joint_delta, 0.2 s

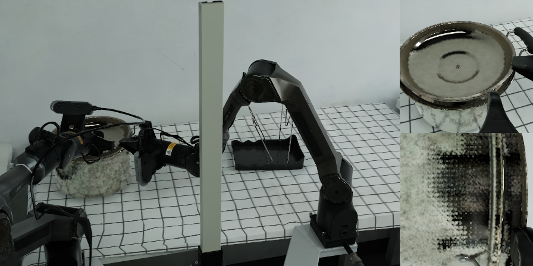R joints 62 123 -53 13 -64 -96, 297 138 146, 66 75 -4, 3 3 100, 2. L joints -26 25 -15 16 18 -18, 204 220 216, 85 -31 -42, -35 -94 -2, 39. Camera -843 211 793, 85 -20 -48, -23 -97 0

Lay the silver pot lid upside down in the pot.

R499502503501501501498 L500500500500500500501
